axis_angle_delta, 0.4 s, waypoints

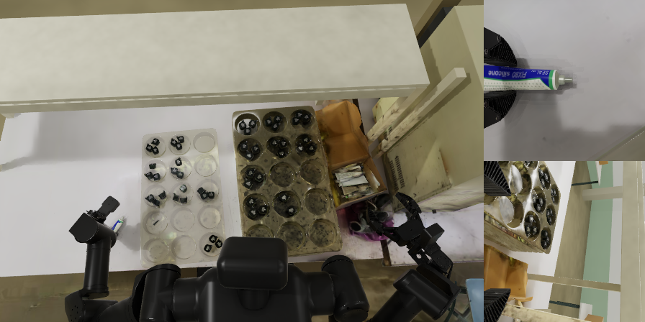R 268 -436 389, 89 38 -26, 39 -92 3, 105. L 256 580 16, 0 0 -100, -58 -81 -1, 31. Camera 35 26 1406, 35 -2 -94, -5 -100 0

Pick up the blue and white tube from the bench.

left position: -0.1 0.0 0.5; gripper: 0.0
